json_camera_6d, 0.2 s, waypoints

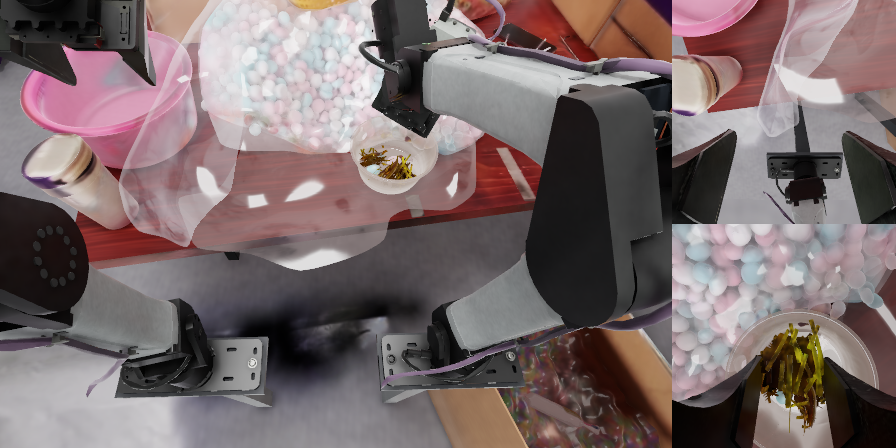R 124 -189 617, 30 -26 92, 83 54 -12, 48. L -255 -172 398, -2 4 100, 100 0 2, 87. Camera 564, 1 -50 -87
{"right": {"position": [0.124, -0.189, 0.617], "rotation": [0.466, -0.798, -0.382, 0.832, 0.542, -0.117], "gripper": 0.048}, "left": {"position": [-0.255, -0.172, 0.398], "rotation": [0.003, -0.999, 0.044, 1.000, 0.004, 0.018], "gripper": 0.087}}

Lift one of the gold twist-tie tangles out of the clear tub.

{"right": {"position": [0.123, -0.192, 0.614], "rotation": [0.468, -0.792, -0.392, 0.834, 0.543, -0.101], "gripper": 0.038}, "left": {"position": [-0.254, -0.171, 0.398], "rotation": [0.003, -0.999, 0.044, 1.000, 0.003, 0.018], "gripper": 0.087}}
